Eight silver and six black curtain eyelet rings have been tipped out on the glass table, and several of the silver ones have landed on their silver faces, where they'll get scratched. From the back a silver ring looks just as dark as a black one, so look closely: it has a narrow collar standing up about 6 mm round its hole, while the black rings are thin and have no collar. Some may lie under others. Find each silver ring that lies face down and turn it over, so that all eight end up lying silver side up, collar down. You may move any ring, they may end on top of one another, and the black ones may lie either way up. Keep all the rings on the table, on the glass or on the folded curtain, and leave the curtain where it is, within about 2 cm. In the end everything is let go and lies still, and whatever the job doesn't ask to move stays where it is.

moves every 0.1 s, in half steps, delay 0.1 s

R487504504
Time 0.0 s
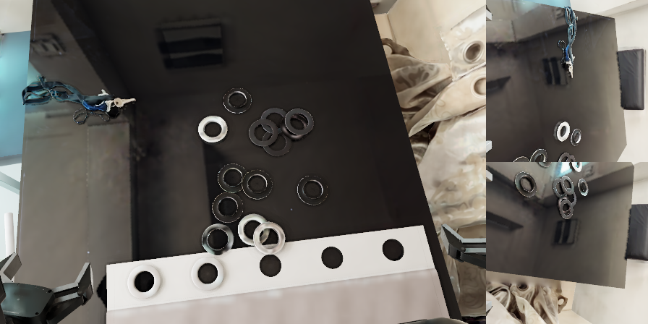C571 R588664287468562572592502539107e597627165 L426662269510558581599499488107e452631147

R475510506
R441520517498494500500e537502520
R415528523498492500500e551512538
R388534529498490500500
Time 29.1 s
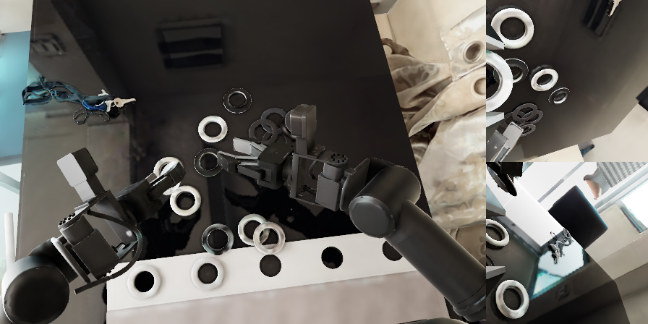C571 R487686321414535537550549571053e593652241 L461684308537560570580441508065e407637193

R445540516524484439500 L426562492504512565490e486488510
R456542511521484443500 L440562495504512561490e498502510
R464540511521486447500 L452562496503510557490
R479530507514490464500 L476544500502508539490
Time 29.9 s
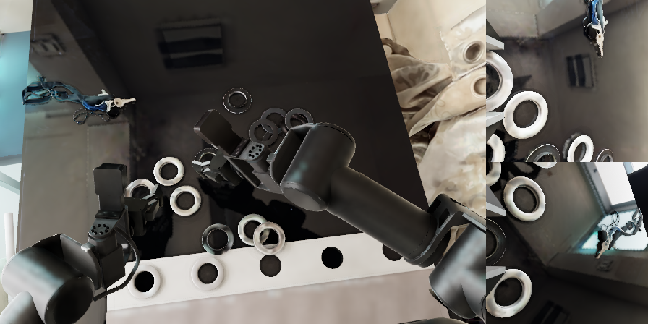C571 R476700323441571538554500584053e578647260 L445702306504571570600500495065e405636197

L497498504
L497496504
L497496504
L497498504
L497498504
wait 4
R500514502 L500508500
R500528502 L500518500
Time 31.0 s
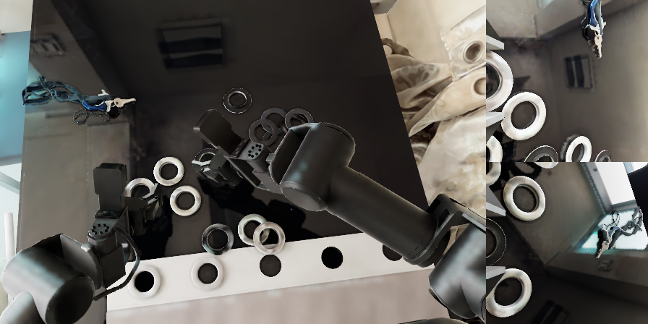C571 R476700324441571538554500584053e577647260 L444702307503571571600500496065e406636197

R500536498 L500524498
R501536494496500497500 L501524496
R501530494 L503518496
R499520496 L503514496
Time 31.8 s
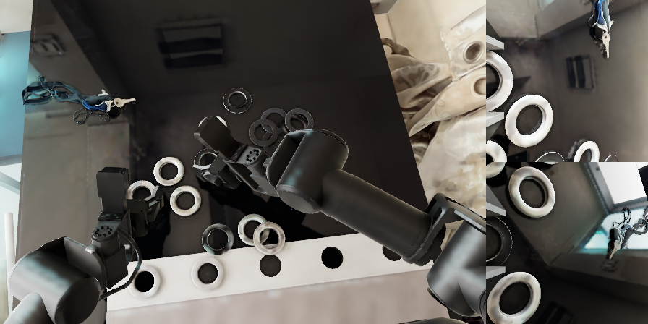C571 R476707324441572538554500584050e577647261 L444707307503570571600500496066e407638197

R502504498500500500484 L502504498498500500512
R504504499500500498489
R503502496498500500489
R502502498498500500489
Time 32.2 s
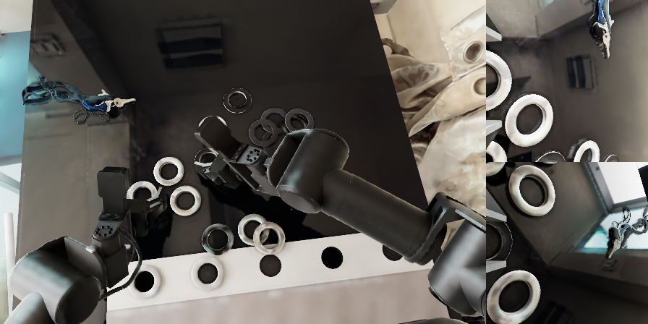C571 R476707324441571538554500584042e577647261 L444707307503571571600500496079e407638197

hold
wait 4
R502494498 L500490500
R502486498 L502480500
R502464498499500504490 L508454503502500498500
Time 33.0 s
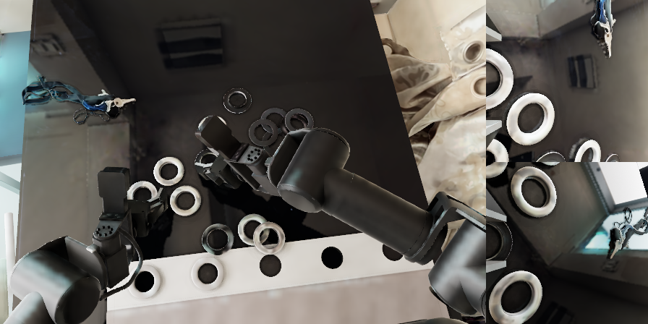C571 R476707324442572537554501584042e578647261 L444707306503571570600500496079e407638197

R502442500500502510490 L516436502501500494500
R512426498496506526490 L532422505500496476500
R520422491490508541490 L543416507498492459500
R534426489483514556490 L551420508499488443500
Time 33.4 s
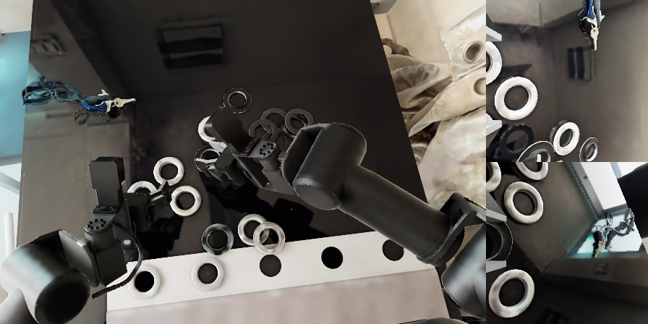C571 R478696322434566536555511583042e584647258 L450694307511571569599486498079e406636196

R541430486479516568490 L557424509498486433500e528524474
R551442484477518569490 L561432510497484431500e543536474
R553444482477518569490 L565432510497484429500
R556446478477518567490 L569438511497484429500
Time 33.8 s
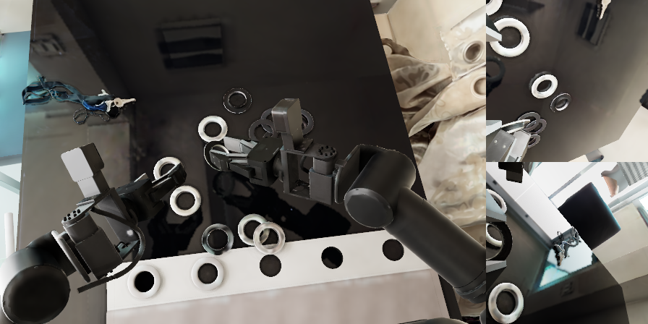C571 R486682319413534535548549573042e596650243 L464679308537561570581441508079e411641193

R558446481477518567490 L569446511497484429500
R556446480477518569490 L575452510497486429500
R555448482475518569490e478516409 L577456510495486428500
R549452483476516563490e468516418 L576468508494486432500
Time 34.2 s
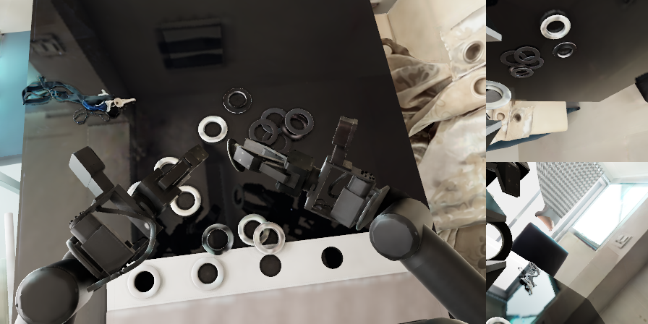C571 R497669315410494543522578558042e599653226 L479667311556537574539409516079e423648190

R544456489478516559490 L570478507496488437500e590534484
R529468494485512542490 L548490504495492455500e565522488
R517482497492510525490 L530498503496494473500
R508486501498506512490 L512500502498496488500
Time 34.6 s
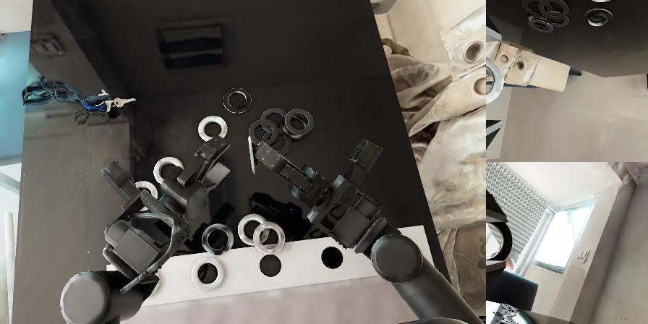C571 R504662312420470552496589546042e594655215 L491663312561517577501402520079e437654188

R502494500e502500500 L504504499
R502496502 L498502500
R500496502
R499496504
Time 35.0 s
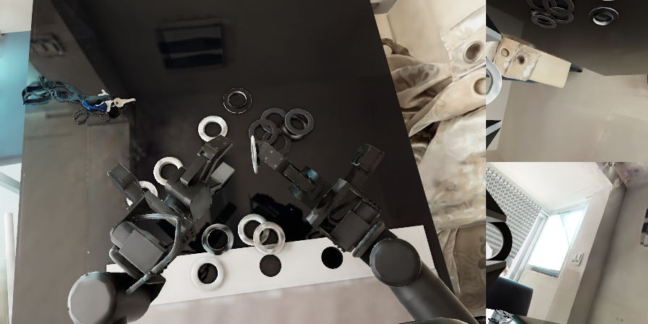C571 R505661312422468554494589545042e594655214 L493663312561515578497402521079e439655187

R501494504
R502496502
hold
hold
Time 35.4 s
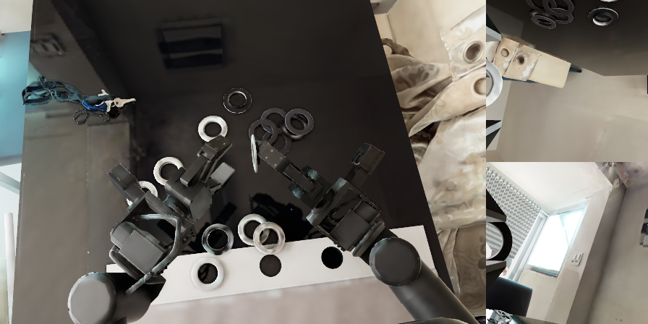C571 R505661312422468554494589545042e594655214 L492663312561515578497402521079e440655187

hold
L516498502
L534498503
L544494505
L543494507e504504515
L532494505e490500513
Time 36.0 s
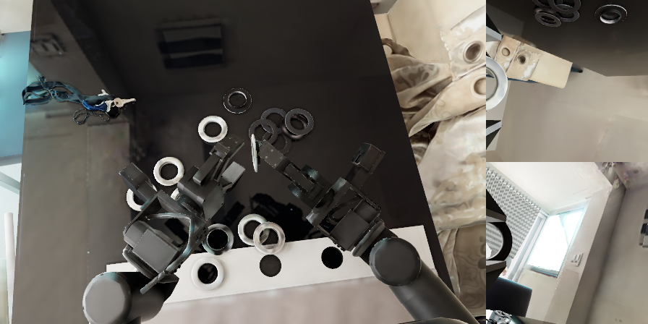C571 R505661312422467554494589545042e594655214 L498663313561515578497402522079e443656188

L524498500
L514500500
L508498501
L504498503502500502473e481496507
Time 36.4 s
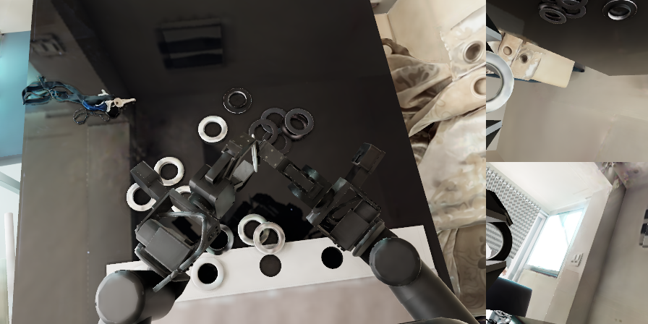C571 R505661312422467554494589545042e594655214 L502662313561515578497402521079e442656189

L502500502502500502473e476496508
L504500499502502500481
L504500499500502500488
L504500499500502500488
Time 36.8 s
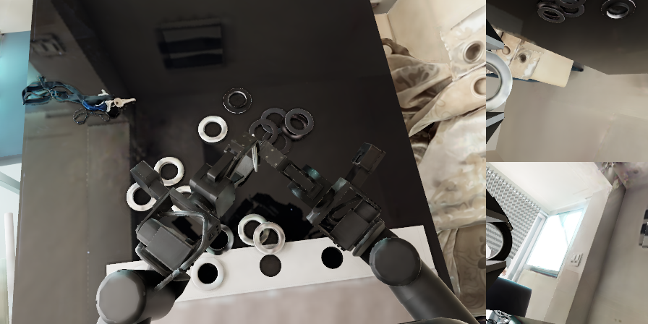C571 R505661313422467554494589545042e594655214 L502662314561515578497402521065e440656190

L502500498500502500488
hold
hold
hold
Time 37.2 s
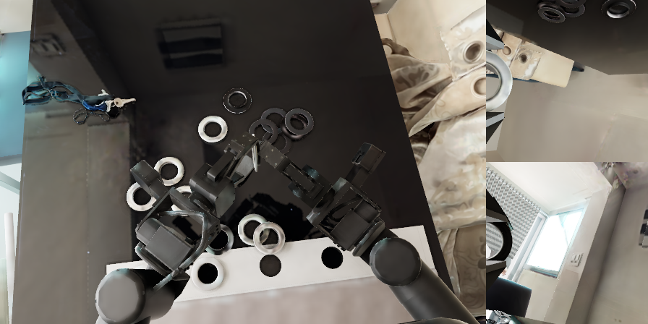C571 R505661313422467554494589545042e594655214 L502662314561515578497402521065e439656191

hold
R500500500500500500514
R500500500500500500513
R510502504500500500510 L494500499
R517502507 L482502501
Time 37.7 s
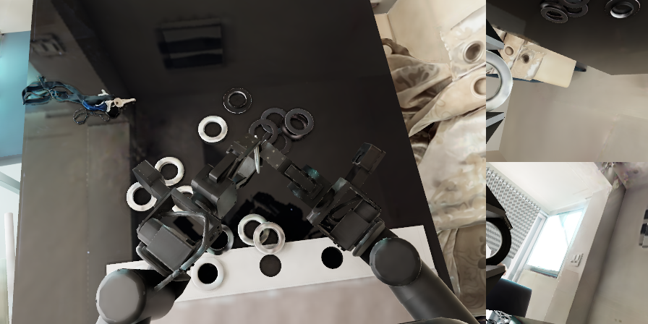C571 R505661312422467554494589545052e594655214 L503662313562515577497402521065e439655191

R523514532502500488500 L463508502500500512490
R524524554503500480500 L451516502501500520490
R510532578508498461500 L444528507504504539490
R493540586513496445500 L444540507505508556490
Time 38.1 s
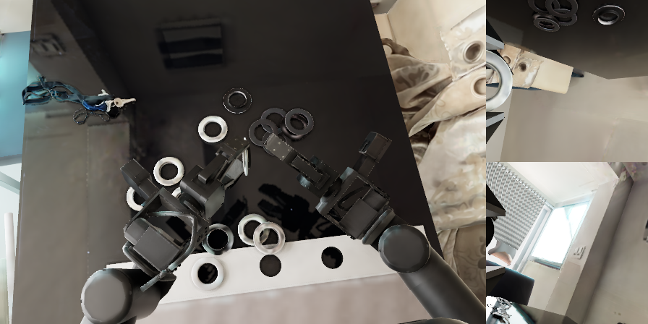C571 R508665319418476553504589546053e597654220 L497665313562521576508403521065e433654191

R482536588516496440500 L447544514506510564490
R474538585516496436500 L455548515506512568490
R469536582516494436500 L465552517506512568490
R469536582514494435500 L469556515506512566490
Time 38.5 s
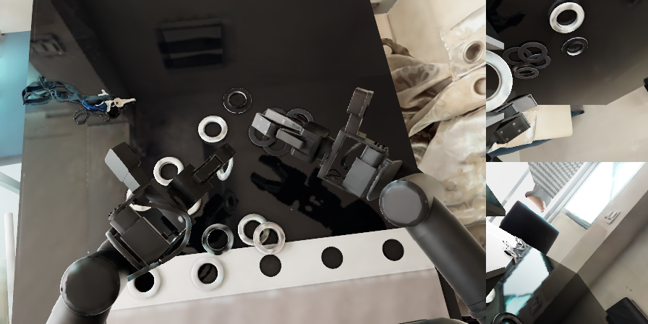C571 R504676335414511549540574554053e597651238 L488676314552546572553416515065e424650197

R467538582514494435500 L475558514506514566490
R463536581516494436500 L477558517506512568490
R458540574516494436500 L481558515506512568490
R458544572514494435500 L488558514506514566490
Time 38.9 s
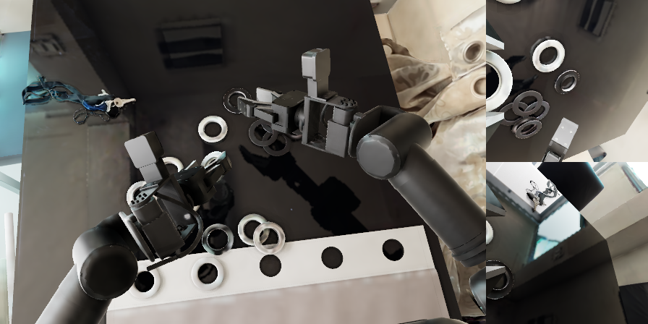C571 R498686351426546549567541562053e590646258 L482689316531565570588452506065e421649206

R464546559514494439500 L492552511504512561490e524512540
R470542550513494443500 L496546510503510555490e531514535
R483536528508496461500 L501530508504508537490
R490520515506496477500 L501516506502506525490
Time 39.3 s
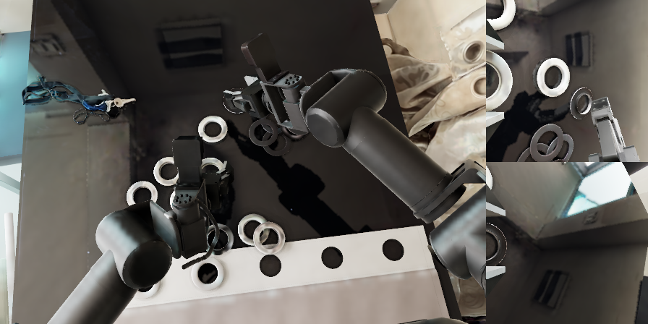C571 R492697361449568552574505567053e576638272 L480700318508571570600492497065e424651214

R501514506502500488500 L499506504502502512490
R495502503 L501498506
L497496506
L497496506
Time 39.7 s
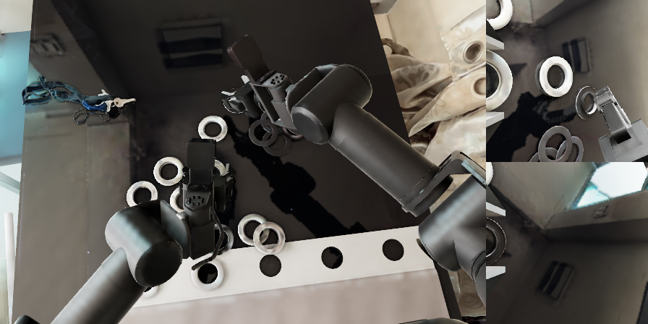C571 R492699363454571553574498567053e571636274 L481702318503571570600500495065e425651216

L497496506
L497496506
L497498504
hold
hold
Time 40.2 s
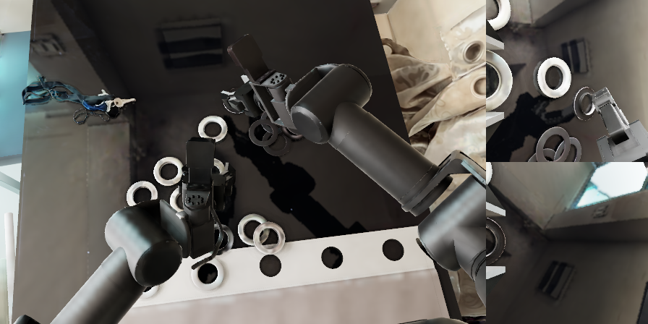C571 R492699363454571553574498567053e571636274 L480702318503571571600500495065e425651216

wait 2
R500514500 L500510500
R500530500498500502500 L500522500
R503540496 L503530496
R503542496 L503532494
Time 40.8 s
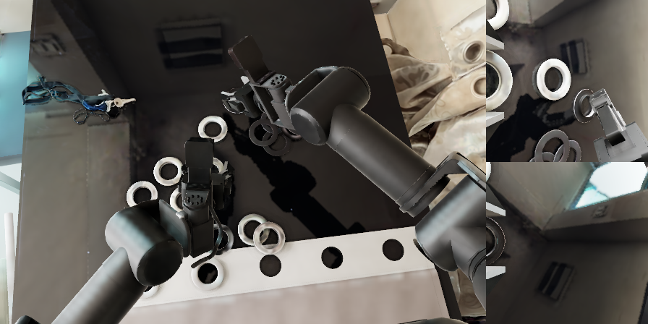C571 R491702363453571553574499567053e570636274 L480704319503570571600500496065e426651216

R501532496 L503524494
R501526494e495494505 L503518494
R501514496e501492508 L503510496
R506508501 L503506494
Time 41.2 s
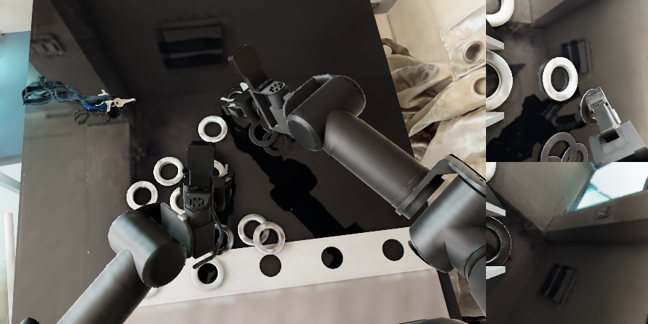C571 R491707363453571552574501567053e568636274 L480707319503570571600500496065e427652216

R506502503498500498477 L503504496498500500516
R504504501498500500477 L503504496498500500516
R500500500500498500484 L501504496500500500512
R500502498500498500489 L501502496
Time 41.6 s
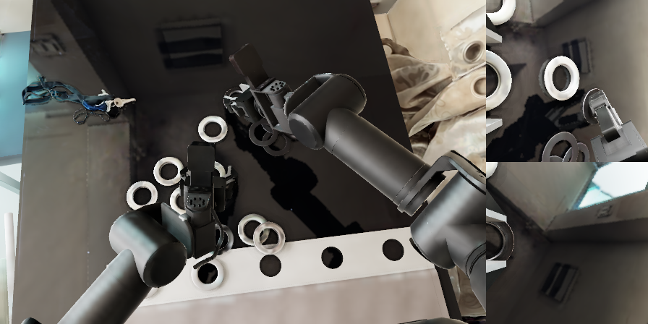C571 R492708363453572552574500567042e568635275 L480708319503571571600500496078e427652216

R500502498500500500489 L501504496
R502502500500500500489
hold
hold
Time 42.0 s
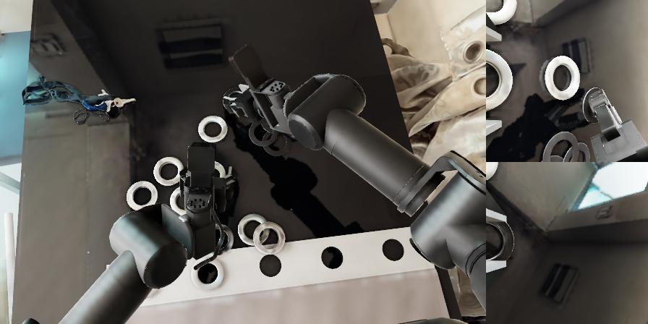C571 R491708363453572551574500567042e568635275 L480708319503571571600500496079e427652216

hold
R502490498 L500494500
R502480498 L500486500
R502456488499500504490 L500466498499500496500
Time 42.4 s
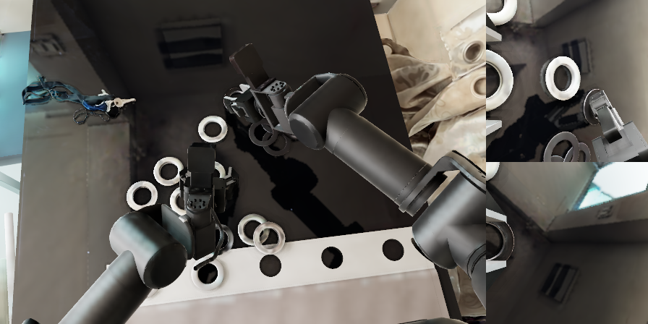C571 R492707363453572551574500567042e570635275 L480708318503571571600501496079e426652215

R503436480499500508490 L498450500499498492500
R508426461496502526490 L498436500500494474500
R509422443493504541490 L501432496499492457500
R521436428489506557490 L495428495497488443500
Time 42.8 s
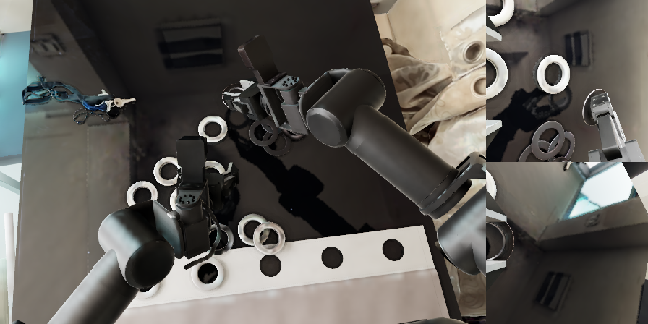C571 R493694357445567550574511567042e580638271 L481698317511571570599486498079e424651213

R520440422487506569490 L497428493496484433500e495500443
R528452415485506571490 L495430491497482431500e506504436
R526454413485506569490 L498432489497482429500
R528456413485506571490 L500432488495484428500
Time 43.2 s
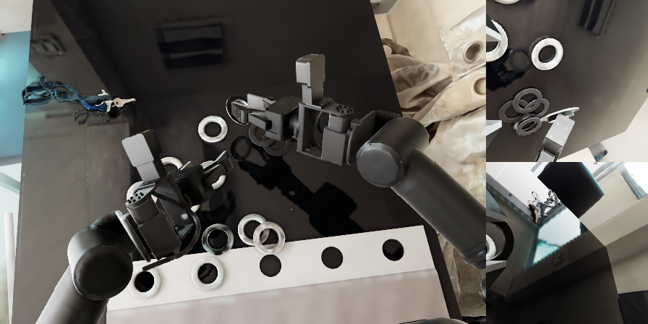C571 R496680342420537548560551562042e596646253 L483683315538561570581441507079e422650203

R528458413485506571490 L504434486495484428500
R528460413483506568490 L512434488495484428500
R526456415483506570490e487526387 L520438487495484428500
R520456424483506566490e474522397 L530452493496486433500e565520462
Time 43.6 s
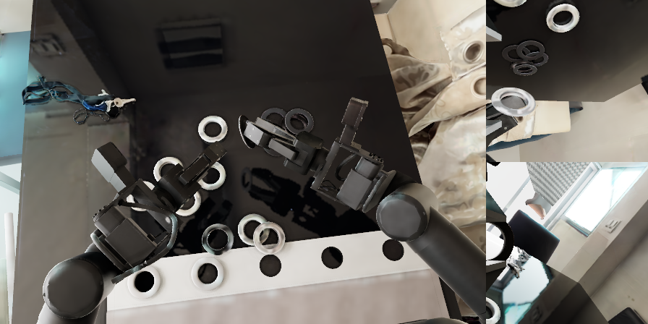C571 R501669325413497548527580553042e601651232 L485669313557538573539409517079e427651193

R520462436484508560490 L537468496496486439500e572522469
R515470458491506543490 L528484500495490455500
R506484473494504527490 L520496501496494471500
R504490490496502514490 L508500501500496488500
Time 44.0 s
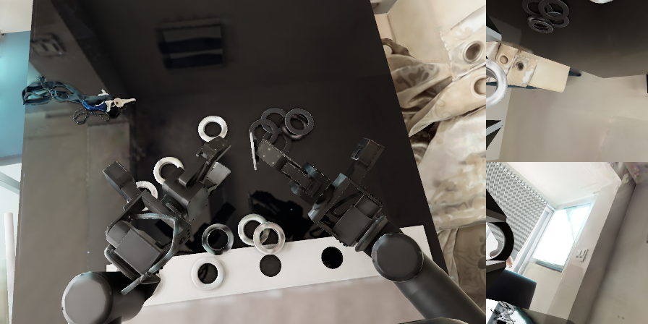C571 R504662313420470553497589546042e597654217 L492663312561517577501402520079e437654187

L504502501
hold
hold
hold
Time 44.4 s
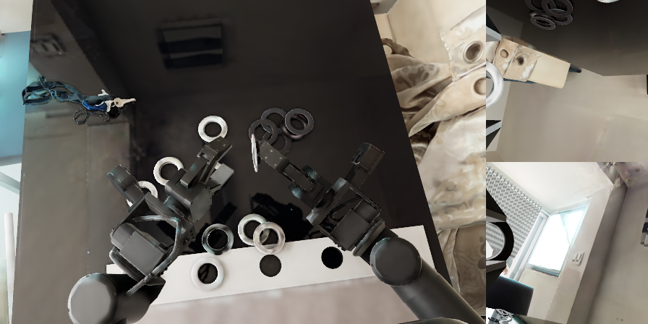C571 R505661312422468554494589545042e596654216 L492663312561515578498402521079e439655187

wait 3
L518496503
L534494505
L543490507
L541490507e503506517
L532492505e492502515
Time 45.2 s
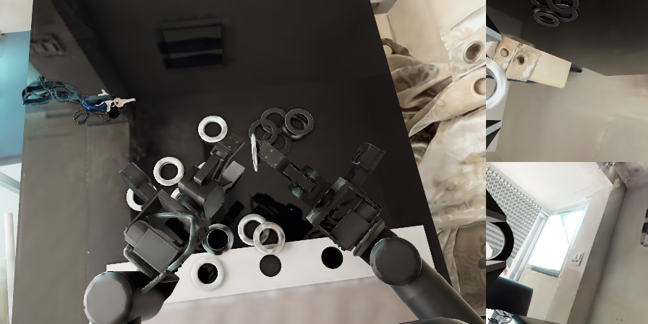C571 R505661312422468554494589545042e596654216 L498663313560515578497402521079e442656188

L524496500
L512498500
L506498501
L502498500500500500473e483496507
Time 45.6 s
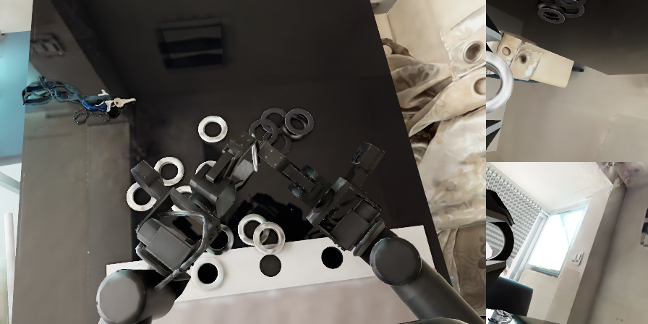C571 R505661312422468554494589545042e596654216 L502662314561515578498402521079e442656190

L502500500500500500473e479496507
L502498498500502500481
L502498498500502500488
L502500498500502500488
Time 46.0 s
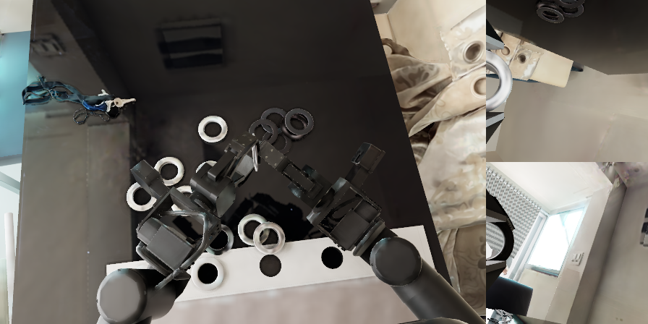C571 R505661313422468554494589545042e596654216 L502662314561515578498402520065e440656191

L502500498500502500488
hold
R500500500500500500514
R502500500500500500513
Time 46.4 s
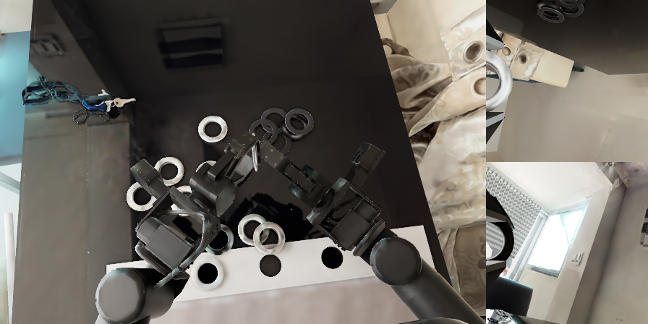C571 R505661312422468554494589545042e596654216 L502662314561515578498402520065e439656191

R516500501500500498510 L490500498
R530500501 L476502498
R567502496502502486500 L451512490500500510490
R593504486502504474500 L434520482501502518490
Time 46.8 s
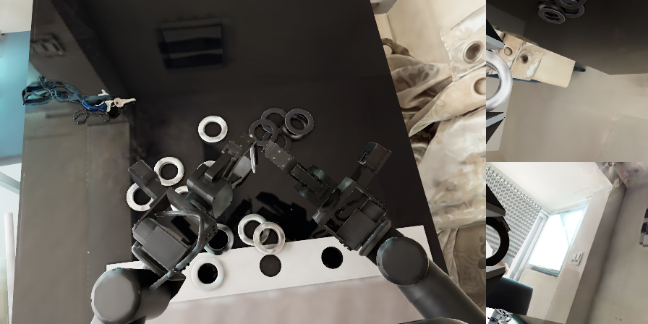C571 R509661312421469554496589545053e601652215 L500663313562515577499402520065e436654190

R621506475504508452509 L417534475502504539490
R632506462506510438509 L412544468503508557490
R637502453507510428519e619378438 L415552464505512570490
R634504448506510426515e603360437 L418556465505514574490
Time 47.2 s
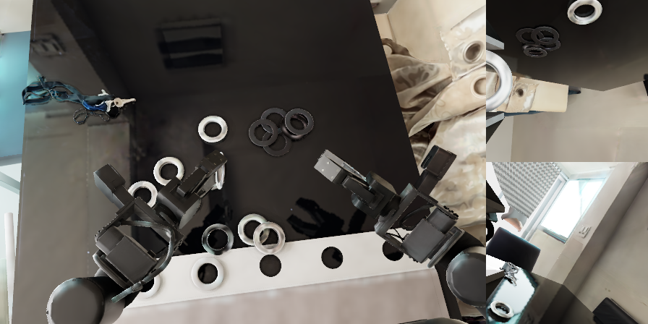C571 R533662307419497558530583547062e622636207 L485670307558533574530406518065e423647187

R632504446506512426523 L423558464505514574490
R630506444506510424516 L425560462505514574490
R631506440504510424523 L431566461504514576490
R634506444504512426516 L435568463505514574490e477474490
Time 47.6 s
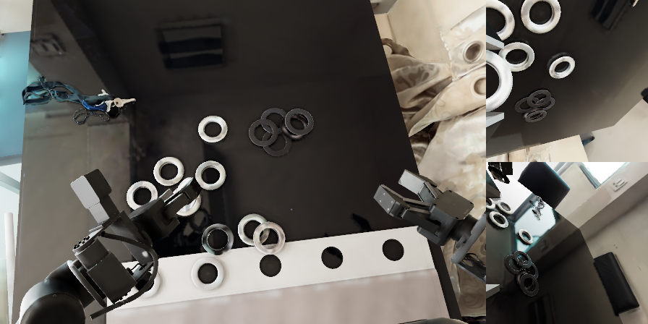C571 R560663298433535566572552546088e637609194 L469683300540558571576436509065e411638185

R623504451503512432516 L447570465505514572490e491488494
R610502459502510436508 L452570468503514571490
R573498473503506454500 L468564473501512557490
R545498483502504472500e484474473 L476556484503510545490
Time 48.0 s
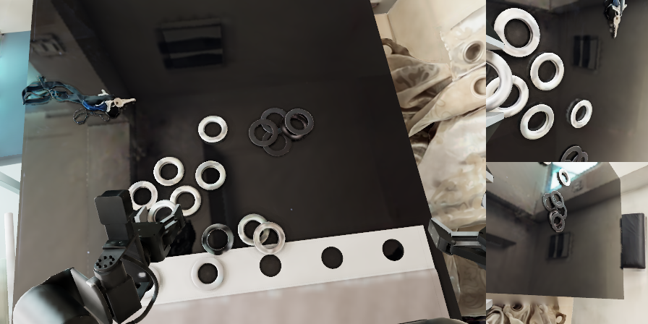C571 R583664289462559571591511540105e634591180 L458698293513570570599483499065e408635185

R521500493500502488500 L483548489502506527490
R506498499 L493540495500502510490
L494526501
L498516502
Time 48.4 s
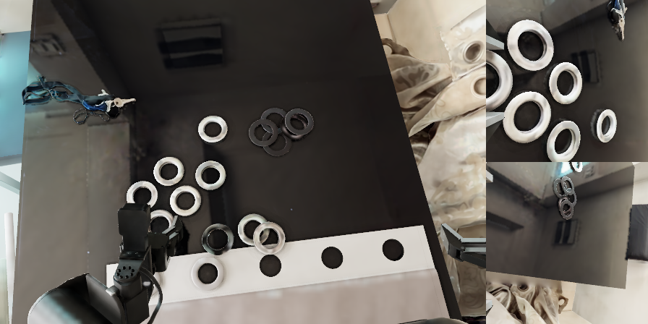C571 R587664287468562572592503539106e633588177 L455707291503571570600500495065e409637186

L497504504502498500516
L497500504502498500516
L497498504502500500512
hold
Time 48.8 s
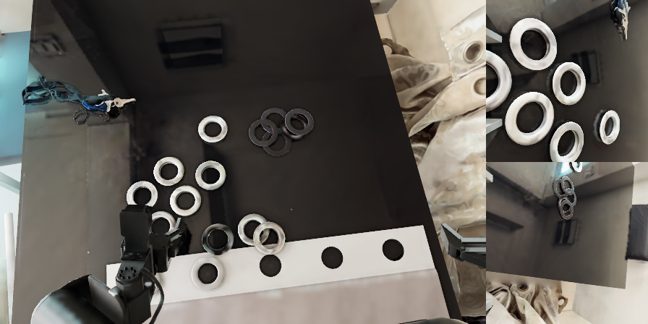C571 R587664287468562572592503539106e633588177 L455708291503571570600500496078e410637186

hold
L496500501
hold
hold
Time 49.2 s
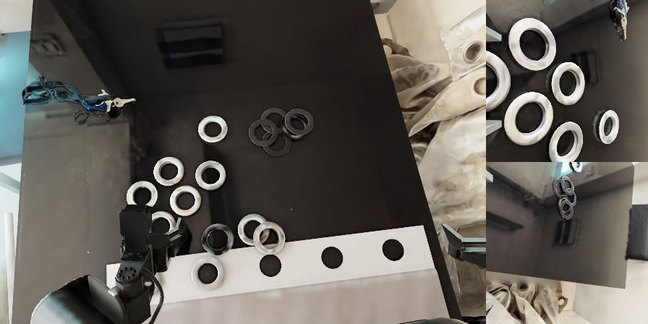C571 R587664287468562572592502539106e633588177 L455708291503571571600500495079e409637186

hold
L500488500
L498476500
L491446494
L482422487
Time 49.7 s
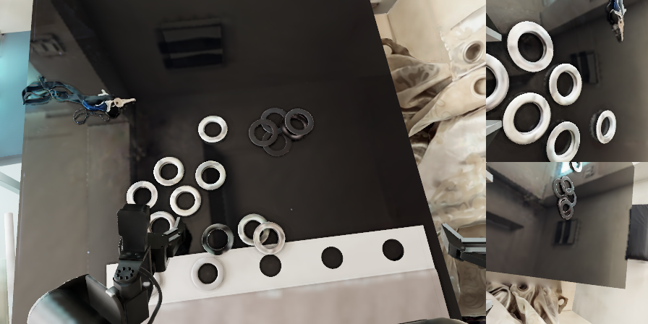C571 R587664287468562572592502539106e633588177 L454705290503571571600500496079e407634185

L465408476506502499508
L451404462510504500508
L441412448510506500513e445364453
L438420442508508499509e477374430
